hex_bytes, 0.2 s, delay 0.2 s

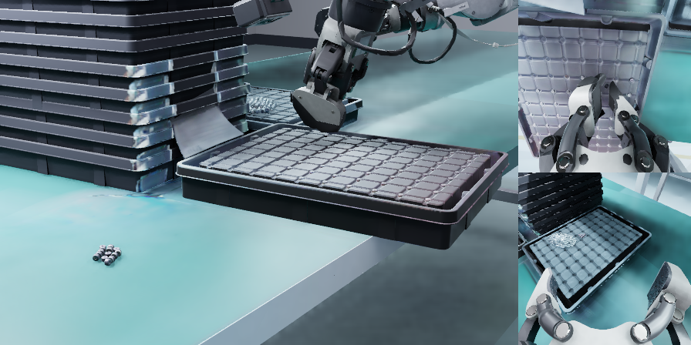R 102 110 1105, -95 24 -20, -21 -2 98, 121. L 68 170 772, -28 95 14, 45 0 89, 4. Camera 233, 0 29 96, 100 0 0

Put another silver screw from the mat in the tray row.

8008008008008008000007FE7E58047FA7FF7FAFD2
